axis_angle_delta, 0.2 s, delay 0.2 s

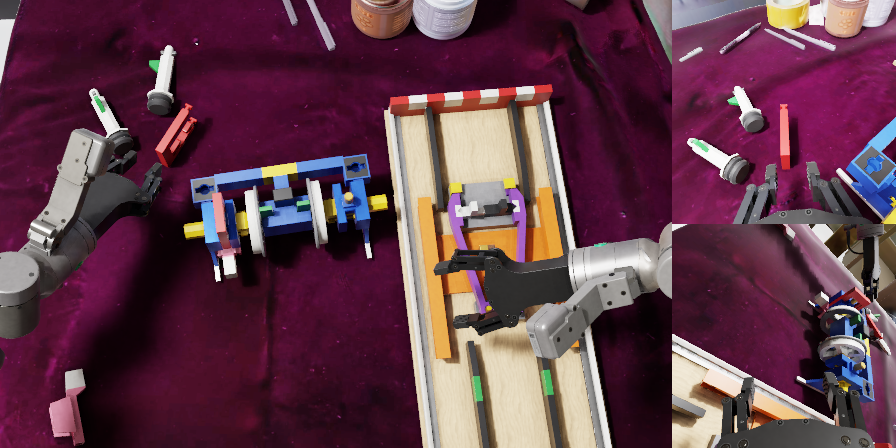R 377 -110 121, -7 88 -47, 70 38 60, 65. L 529 277 87, 80 -34 -50, -39 -92 1, 29. Camera 126 13 1113, 32 2 -95, 6 -100 0

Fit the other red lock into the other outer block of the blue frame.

right position: 0.5 0.0 0.5; rotation: 0.53 -0.80 -0.27 0.9; gripper: 6.6
left position: 0.9 0.2 -1.3; rotation: 0.10 0.02 -0.99 1.1; gripper: 3.0
